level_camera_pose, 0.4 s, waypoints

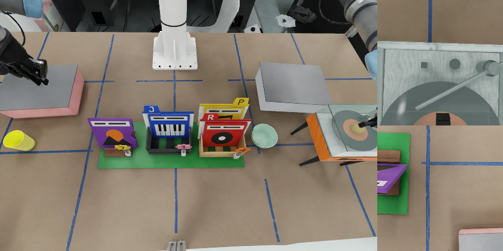R -486 499 391, 0 100 0, -100 0 -5, 21. L 647 504 257, 0 100 1, 2 1 -100, 15. Camera 801, 4 91 42, 100 -4 0
R379625348500600500400500495021 L662626314500600501502501400015

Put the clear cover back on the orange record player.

R379625348500600499400500495021 L662623314500600500502500400032
